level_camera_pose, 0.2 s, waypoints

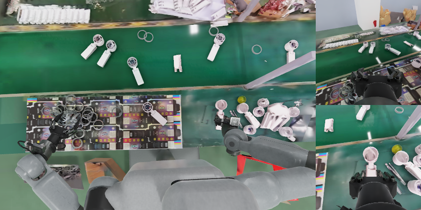R 341 1173 87, 4 91 41, 100 -1 -9, 36. L -424 1024 74, 26 59 77, 95 1 -32, 89. Camera 1237, 0 99 13, 100 0 0
R585793272504591541600499491036 L394756268526559577595501468089

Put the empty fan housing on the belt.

R585788273504590543600500490016
